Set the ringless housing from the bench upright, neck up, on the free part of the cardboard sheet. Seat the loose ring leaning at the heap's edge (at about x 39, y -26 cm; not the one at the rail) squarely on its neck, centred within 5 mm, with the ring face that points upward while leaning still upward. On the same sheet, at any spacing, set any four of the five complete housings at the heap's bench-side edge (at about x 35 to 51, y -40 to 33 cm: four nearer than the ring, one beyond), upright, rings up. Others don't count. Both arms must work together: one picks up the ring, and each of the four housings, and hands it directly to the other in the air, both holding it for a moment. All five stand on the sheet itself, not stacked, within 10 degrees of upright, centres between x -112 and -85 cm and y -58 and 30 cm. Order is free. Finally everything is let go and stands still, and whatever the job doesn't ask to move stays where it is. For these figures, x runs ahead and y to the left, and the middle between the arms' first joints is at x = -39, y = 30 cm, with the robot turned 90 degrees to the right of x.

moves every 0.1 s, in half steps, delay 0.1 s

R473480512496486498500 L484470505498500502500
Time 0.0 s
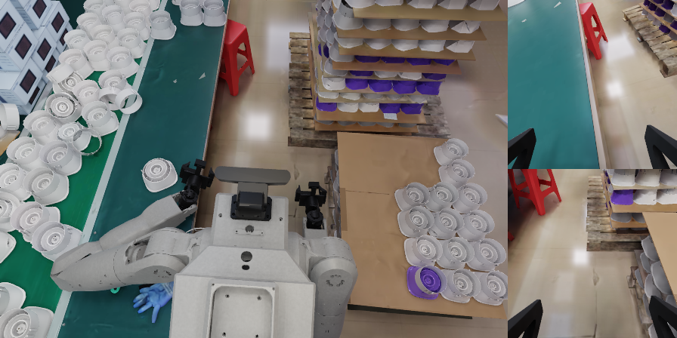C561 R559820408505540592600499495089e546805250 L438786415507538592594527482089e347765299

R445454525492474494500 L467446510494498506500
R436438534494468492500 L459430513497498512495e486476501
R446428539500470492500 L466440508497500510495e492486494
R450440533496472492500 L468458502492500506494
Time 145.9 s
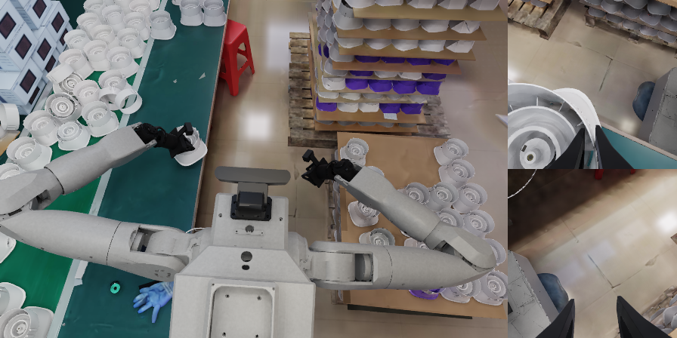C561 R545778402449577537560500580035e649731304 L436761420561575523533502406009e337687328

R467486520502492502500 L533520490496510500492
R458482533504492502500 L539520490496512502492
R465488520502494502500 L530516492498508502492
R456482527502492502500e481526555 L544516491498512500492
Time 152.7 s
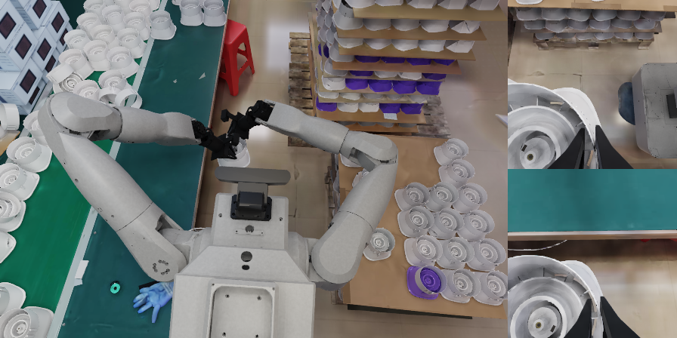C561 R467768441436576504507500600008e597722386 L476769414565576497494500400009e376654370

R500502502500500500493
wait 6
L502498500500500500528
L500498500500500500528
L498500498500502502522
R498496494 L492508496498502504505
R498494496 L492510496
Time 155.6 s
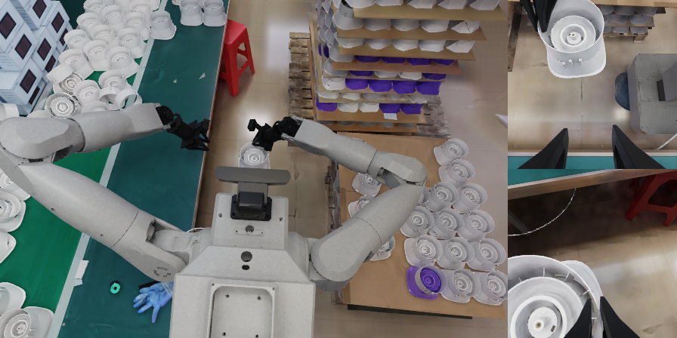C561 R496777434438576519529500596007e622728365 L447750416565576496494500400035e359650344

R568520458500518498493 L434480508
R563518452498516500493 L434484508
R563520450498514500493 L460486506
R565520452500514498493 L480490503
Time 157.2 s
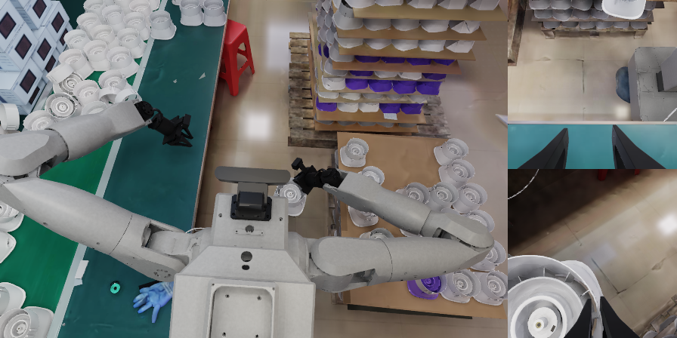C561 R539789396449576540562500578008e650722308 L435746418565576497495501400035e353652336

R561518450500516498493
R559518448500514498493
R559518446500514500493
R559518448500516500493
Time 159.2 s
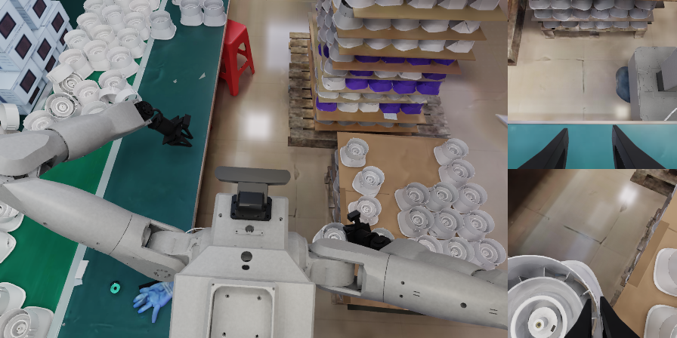C561 R590803348472575560591501542007e640675260 L435746418565576497495501400035e353653336

R564520438498516498493
R559514446500514498493e491458525
R559514448500514498493e496458540
R560518438498514498493e497458546
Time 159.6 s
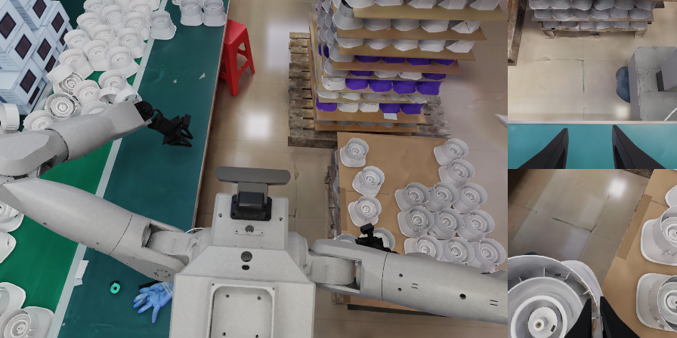C561 R600805339478575563594500533007e638668261 L435746418565576497495501400035e353653336

R568522426494516498493e496464540
R570524428494516496493
R564522436498514496493
R557520446500514498493e509494542
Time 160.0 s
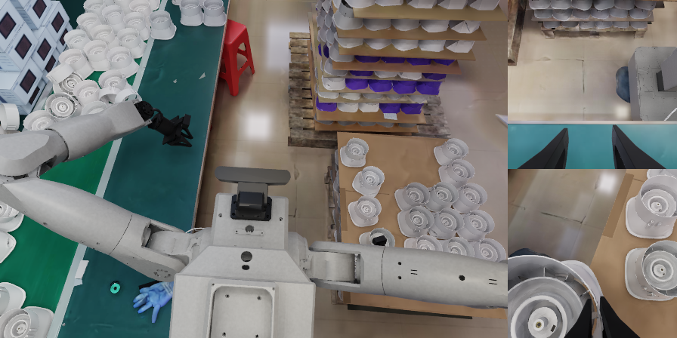C561 R612810326484577562597501523007e638663268 L435746418565576497495501400035e353653336

R555524457500514498493e515502555
R559534450498516500493e522514557
R558546440496516500493e523528545
R557554446494514498493
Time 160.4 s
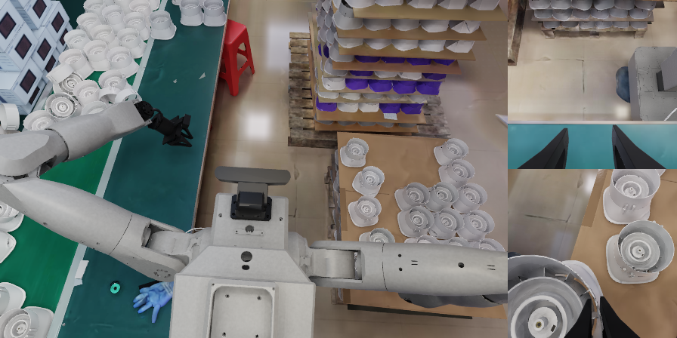C561 R624815319492576564599500513007e640666274 L435746418565576497495501400035e353653336

R548552463498514500493
R545550475500514502493
R541556483500512500493e524556529
R541560489500512500493e526560532
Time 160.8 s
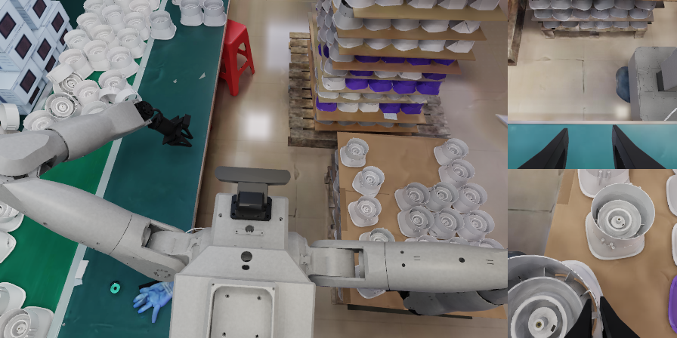C561 R634825314498576565600500503007e645675277 L435746418565576497495501400035e353653336

R539564484498512500493e524564529
R523548477496508500493
R513534483498504500493
R518528493500504500493
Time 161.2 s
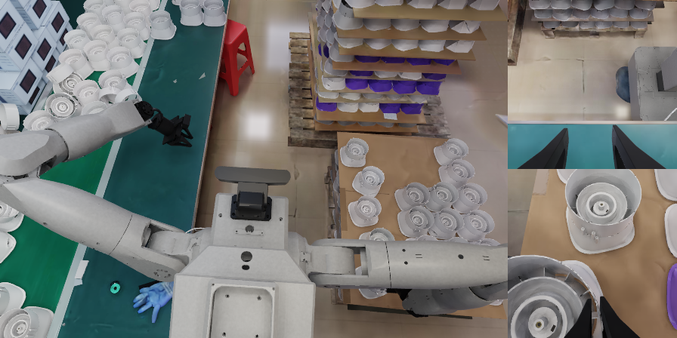C561 R638834313501577564600501496007e648684281 L435746418565576497495501400035e353653336

R526530494500506498493
R518526495e507528514
R508520496500504500493e507522516
R507518490
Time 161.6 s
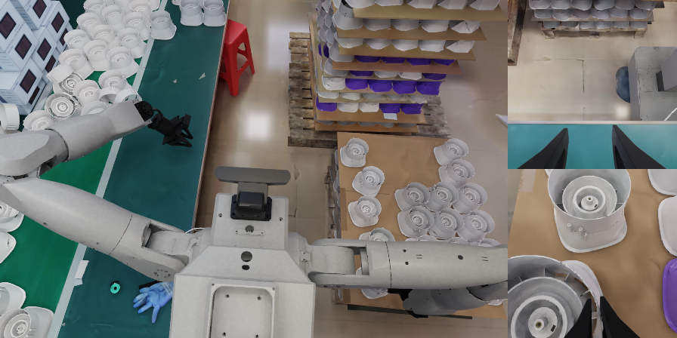C561 R642839315505576565600500493007e649688281 L435746418565576497495501400035e353653336

R511518479
R511514487498502500493
R512514493
R510514493500502500493
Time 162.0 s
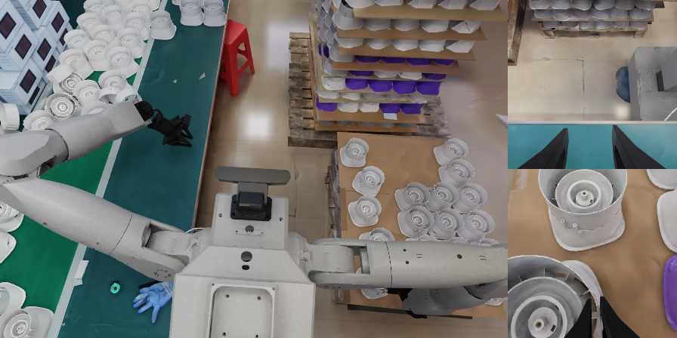C561 R644842313506576564600500491007e650691282 L435746418565576497495501400035e353653336

R508510494
R502502494
R502500494
R504498494
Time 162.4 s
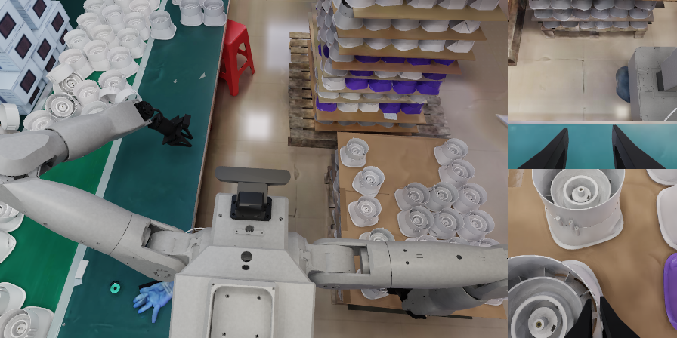C561 R644843313506576564599500490007e650694282 L435746418565576497495501400035e353653336

R504498496
R504498496
R504498494
R502498494
R502498494
R504498494
R504498494
R504500496
R504500494
R504498494
R504514492
R503528490
R501532490
R497524490
R502516494
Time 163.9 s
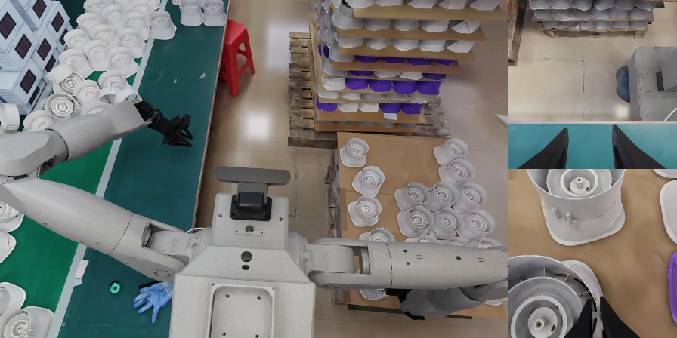C561 R644849312505576564600501490007e650698282 L435746418565576497495501400035e353653336

R504514494
R506508494
R506504494
R504500494498500498529
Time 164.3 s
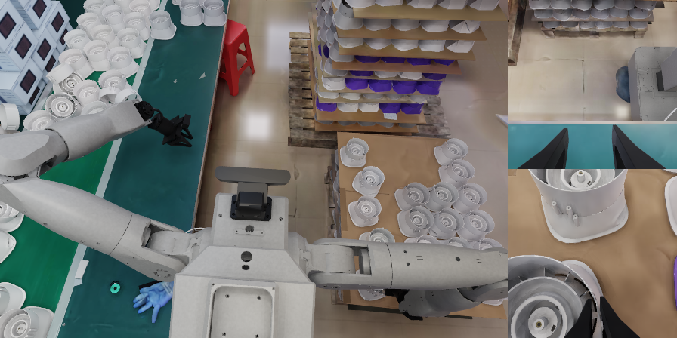C561 R644850312506576564600501490007e651700282 L435746418565576497495501400035e353653336

R504500494498500498529
R504500494500500498522
R502500494500500500505
R504500494
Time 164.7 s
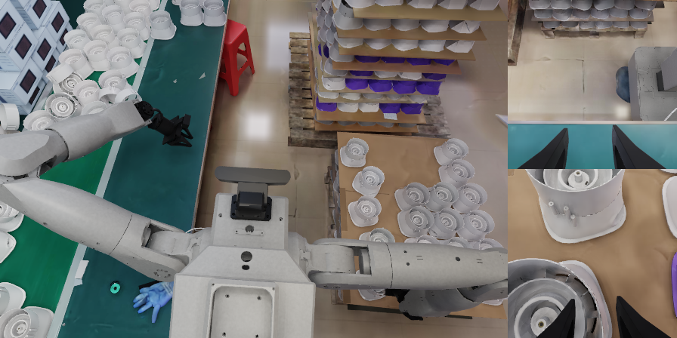C561 R645850312506576565599500490034e651700282 L435746418565576497495501400035e353653336

R502500492
R502500492
R502500492
R504500494
R504500494
R504500494
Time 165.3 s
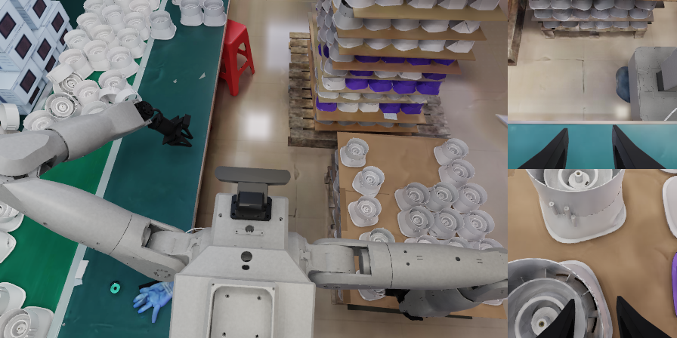C561 R645850312506576565599501490035e650699282 L435746418565576497495501400035e353653336

R502466494
R502432496
R506398496e487398519
R520384495e479382521
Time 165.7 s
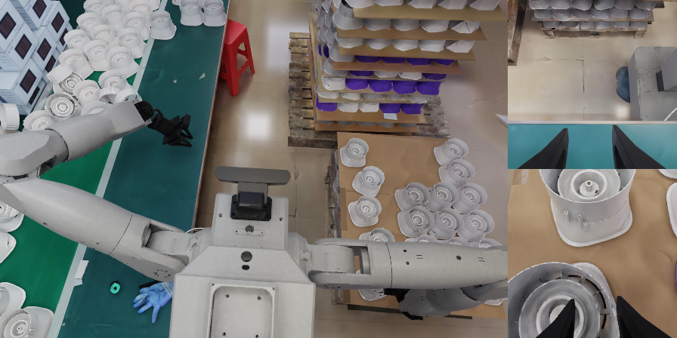C561 R642841312504576565599503490035e649690283 L435746418565576497495501400035e353653336

R515392487
R507400488
R508442496
R508480496
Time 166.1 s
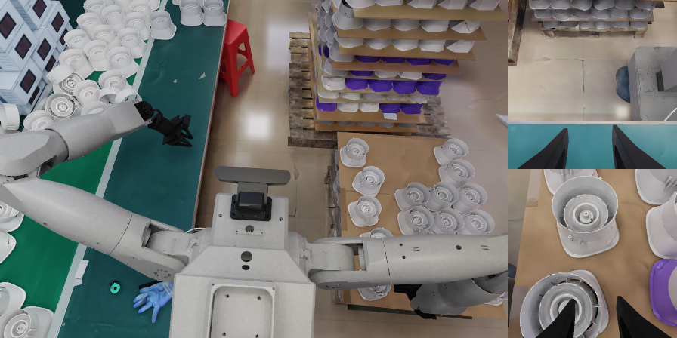C561 R645822312506576565600500490035e646675285 L435746418565576497495501400035e353653336

R502502494
R498504494
R502502494
R502500494
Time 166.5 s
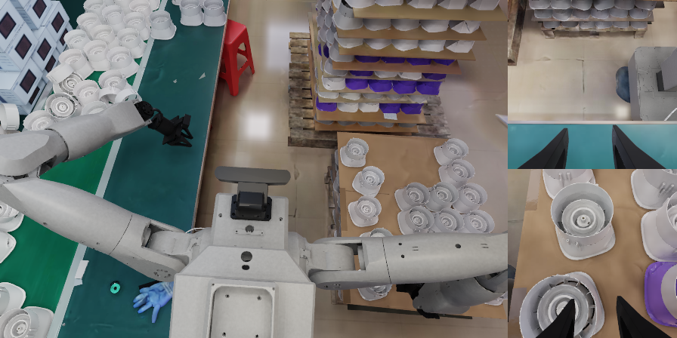C561 R645823312506576565600500490035e645672285 L435746418565576497495501400035e353653336

R502500494
R502500494
R502500496
R502500496
R502500496
R502500496
R502500496
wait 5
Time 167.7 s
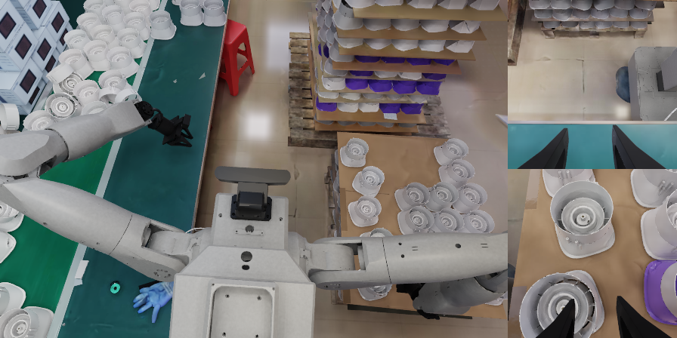C561 R645823312506576565600500490035e645672285 L435746418565576497495501400035e353653336

hold
hold
hold
hold
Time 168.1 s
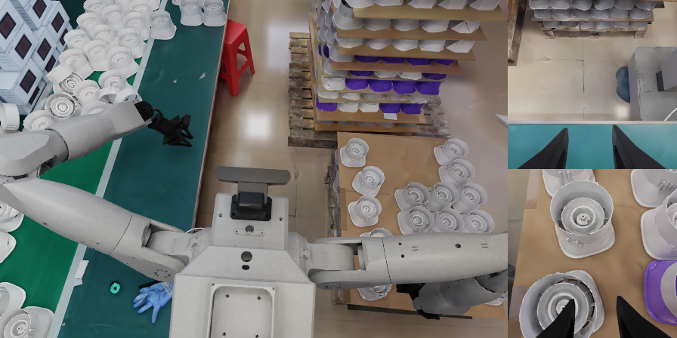C561 R645823312506576565600500490035e645672285 L435746418565576497495501400035e353653336

hold
hold
hold
hold
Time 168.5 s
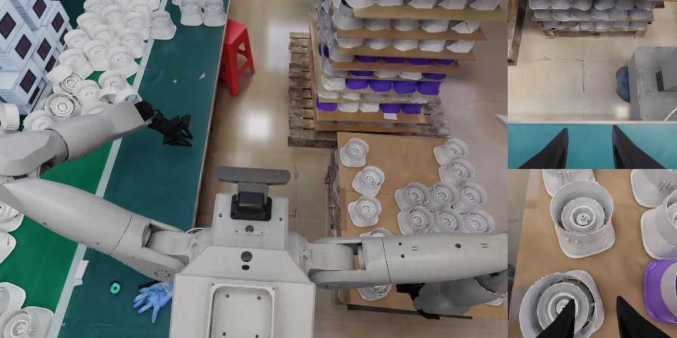C561 R645823312506576565600500490035e645672285 L435746418565576497495501400035e353653336

done
